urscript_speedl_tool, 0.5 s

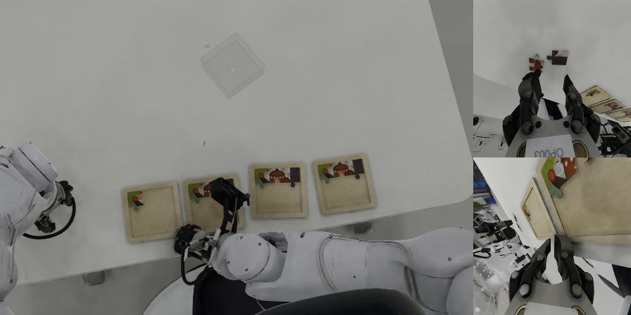R -112 1376 191, -63 71 32, 63 71 -32, 6. L -344 1355 237, -1 100 -3, 71 3 71, 40. Camera 1392, 0 97 24, 100 0 0

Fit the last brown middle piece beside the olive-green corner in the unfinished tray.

speedl(in_tool([0.000, 0.000, 0.000, 0.00, 0.00, 0.00]), a=5) # right
rq_move(239) # right
speedl(in_tool([0.026, -0.036, 0.015, -0.01, 0.02, 0.32]), a=5) # left
rq_move(162) # left
